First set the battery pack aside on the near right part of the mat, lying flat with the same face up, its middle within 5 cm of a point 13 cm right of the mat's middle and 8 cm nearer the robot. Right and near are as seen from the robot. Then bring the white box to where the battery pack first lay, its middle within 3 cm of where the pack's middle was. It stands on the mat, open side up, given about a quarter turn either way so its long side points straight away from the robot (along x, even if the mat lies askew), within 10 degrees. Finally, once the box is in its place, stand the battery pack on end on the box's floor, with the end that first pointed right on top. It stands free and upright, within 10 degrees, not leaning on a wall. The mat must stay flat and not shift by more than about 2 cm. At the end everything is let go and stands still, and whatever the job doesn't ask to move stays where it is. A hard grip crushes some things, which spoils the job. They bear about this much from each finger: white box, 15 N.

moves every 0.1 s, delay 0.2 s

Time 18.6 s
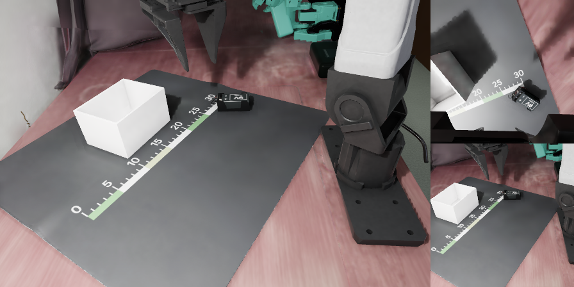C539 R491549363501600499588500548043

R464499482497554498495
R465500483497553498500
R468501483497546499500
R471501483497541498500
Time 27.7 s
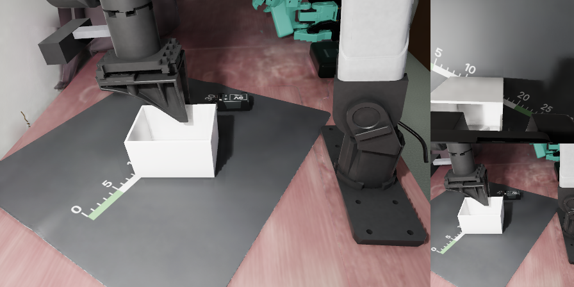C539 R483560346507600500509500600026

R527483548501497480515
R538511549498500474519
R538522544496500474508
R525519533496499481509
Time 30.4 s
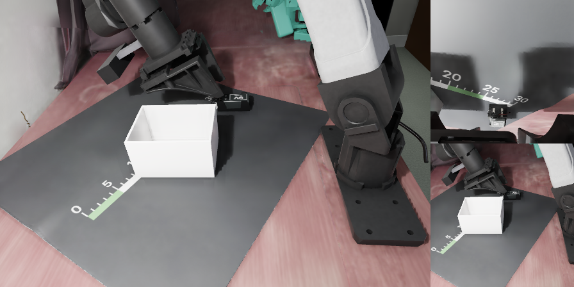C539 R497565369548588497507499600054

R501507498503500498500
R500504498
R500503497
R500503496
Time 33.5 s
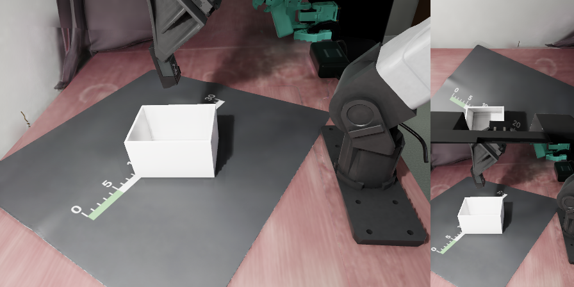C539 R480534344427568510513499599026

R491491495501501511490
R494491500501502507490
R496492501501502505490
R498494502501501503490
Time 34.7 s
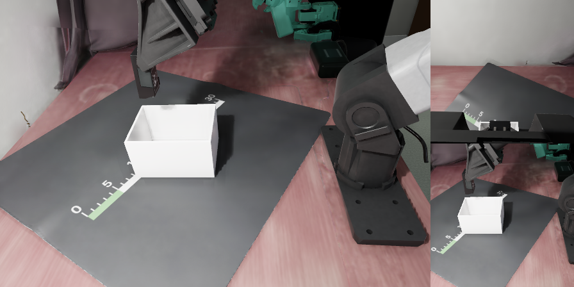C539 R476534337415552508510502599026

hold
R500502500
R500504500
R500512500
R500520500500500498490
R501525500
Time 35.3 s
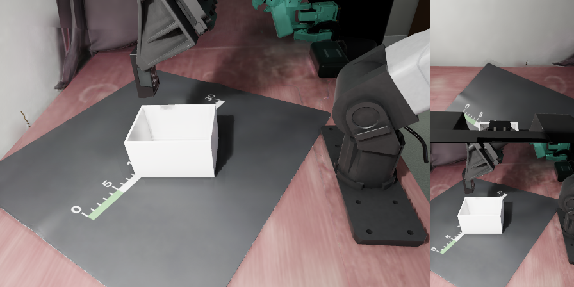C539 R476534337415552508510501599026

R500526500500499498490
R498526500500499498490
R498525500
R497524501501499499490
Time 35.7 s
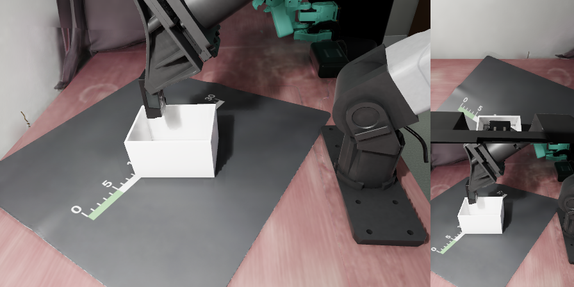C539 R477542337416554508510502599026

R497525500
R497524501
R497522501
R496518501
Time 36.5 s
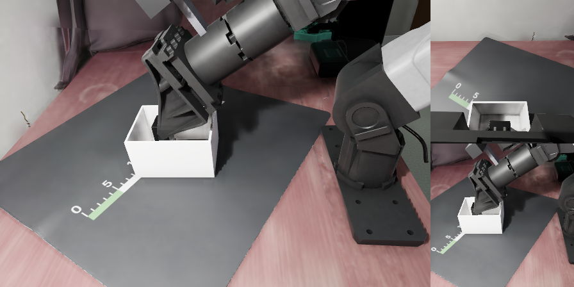C539 R477558337418557507511503599026

R498502500
R499503499
R500503499
R500504499
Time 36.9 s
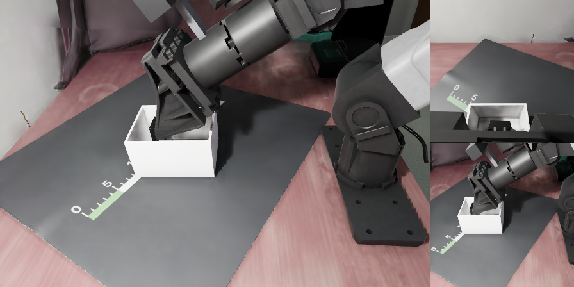C539 R476558337417555508511502599026

R501504499
R501504499
R501502499
hold
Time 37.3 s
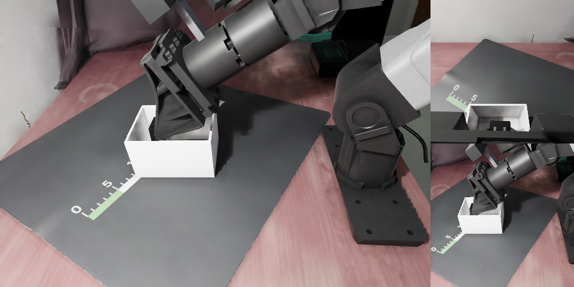C539 R476559337417556508510502599026

hold
hold
R500500500500500500515
R500500500500500500515
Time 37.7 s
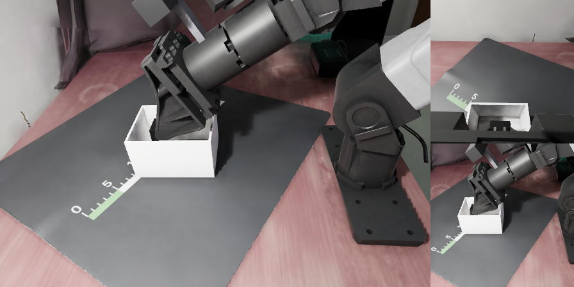C539 R476559337417556507510501600026

R500500500500500500514
hold
hold
hold
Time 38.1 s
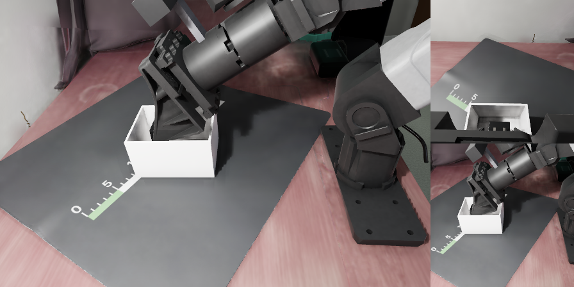C539 R476559337417556507510501600041

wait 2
R501500500
R502499499
R504494499
R506489499
R510481499
R512474499
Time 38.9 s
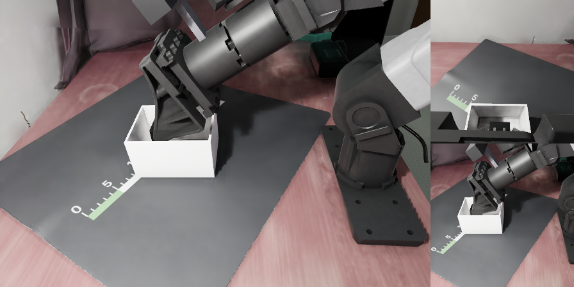C539 R476558337417555508510501600039

R512467499
R514466498
R515472497498499496500
R516477495497499495500
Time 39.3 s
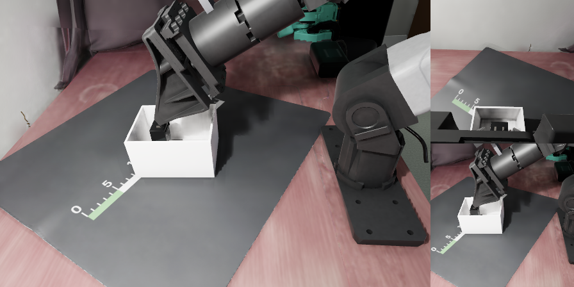C539 R478551337415553508510499600039

R515483495497499495500
R513487495497499495500
R510492496497499496500
R508494496498499497500
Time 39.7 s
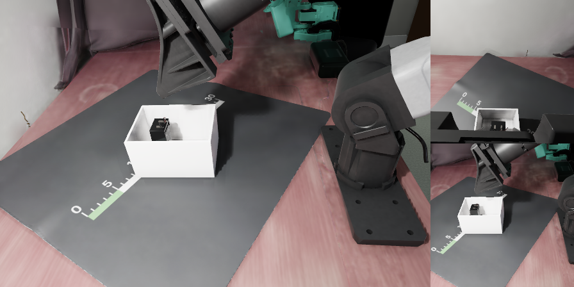C539 R480541337416553509510499600039

R506495497
R504495497
R503494498
R502493498
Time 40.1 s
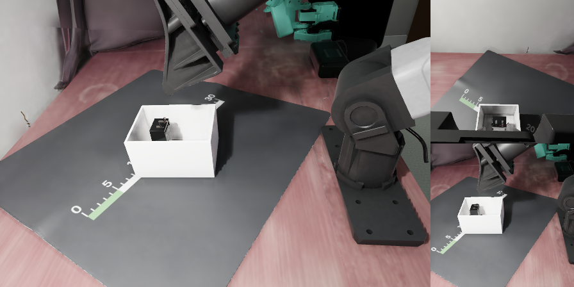C539 R482541337417556508510500600039

R501492498
R501493499
R500496499
hold
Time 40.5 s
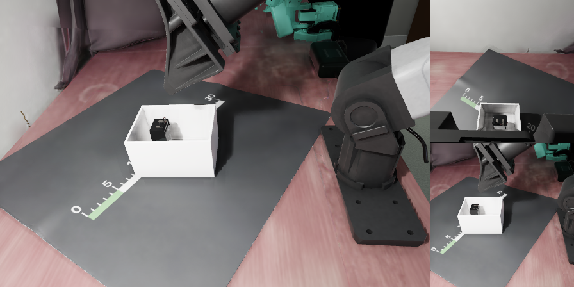C539 R483540336418556507509500600039

hold
hold
hold
hold
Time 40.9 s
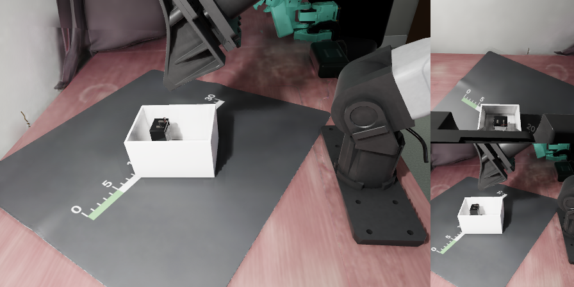C539 R483539336417556507509501600039

hold
hold
hold
hold
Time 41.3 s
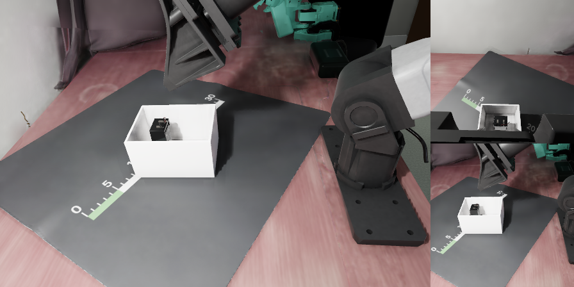C539 R483539336417556507509501600039

hold
hold
hold
hold
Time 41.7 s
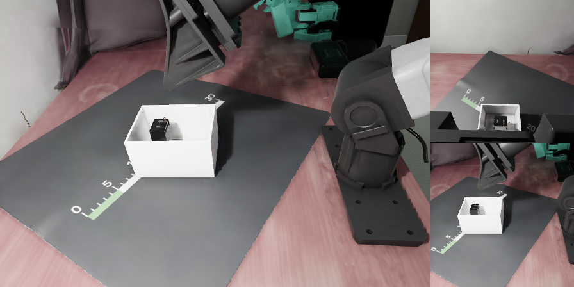C539 R483539336417556507509501600039

hold
hold
hold
hold
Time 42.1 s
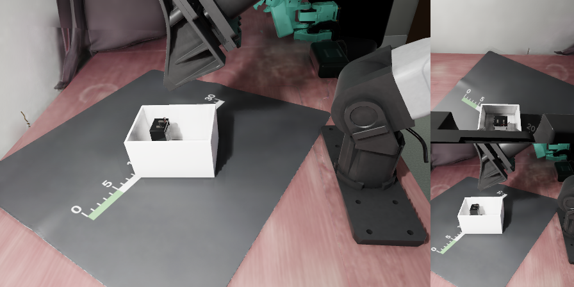C539 R483539336417556507509501600039

done
